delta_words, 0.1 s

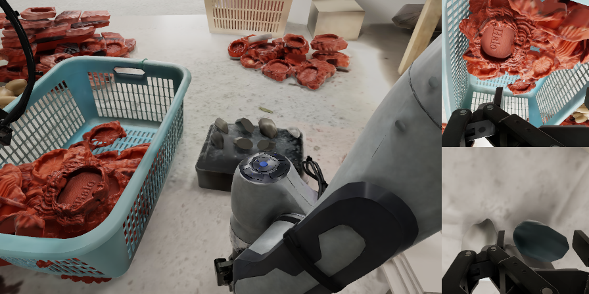R 59 633 290, 1 100 0, -97 1 -23, 76. L -348 282 330, -3 88 47, -100 0 -7, 88. Camera 672, 0 66 75, 100 0 0

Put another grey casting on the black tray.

R left 5 down 19 away 3 tipleft 1 close 1
